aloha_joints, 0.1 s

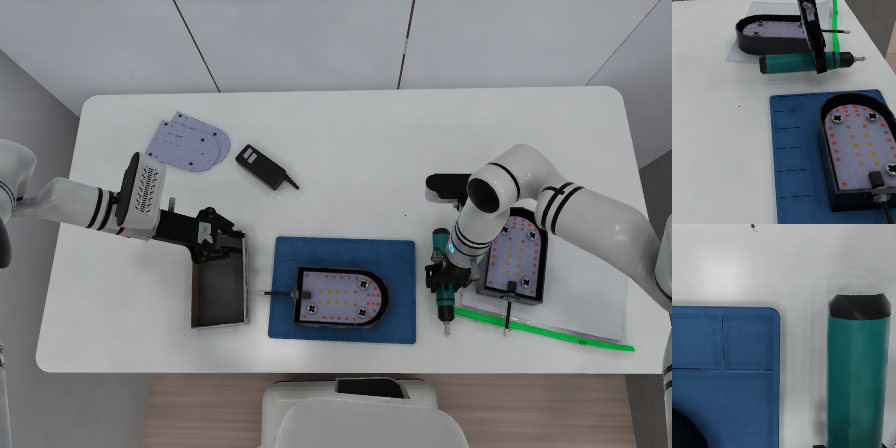R joints 66 91 -158 -57 99 68 37, 282 -173 42, -24 2 -97, 3 -100 -3, 32. L joints -70 -78 58 -40 124 82 -33, 332 196 144, -3 -71 -71, -100 4 0, 21. Camera 157 -2 852, 28 4 -96, 2 -100 -3
[-1.215, -1.362, 1.015, -0.703, 2.165, 1.427, -0.570, 0.33, 1.147, 1.591, -2.766, -0.998, 1.731, 1.180, 0.651, 0.52]

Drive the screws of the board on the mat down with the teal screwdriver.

[-1.215, -1.362, 1.015, -0.703, 2.165, 1.427, -0.570, 0.34, 1.139, 1.616, -2.772, -0.965, 1.729, 1.175, 0.630, 0.00]
